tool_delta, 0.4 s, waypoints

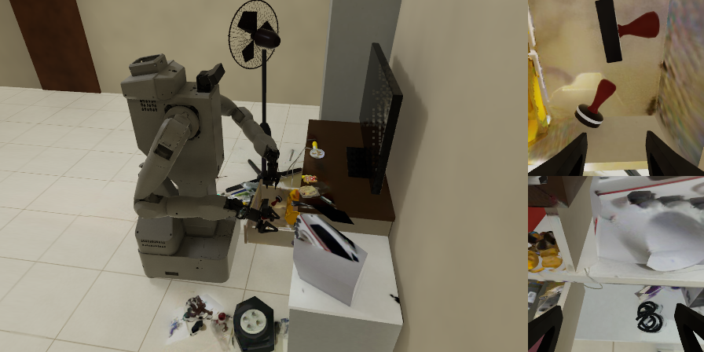R 59 1105 1219, 93 35 -12, -13 -1 -99, 89. L 43 1197 1635, -4 100 -5, -98 -3 20, 45. Camera 1641, 0 56 83, 100 0 0

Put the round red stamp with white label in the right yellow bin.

L506500502497490513501
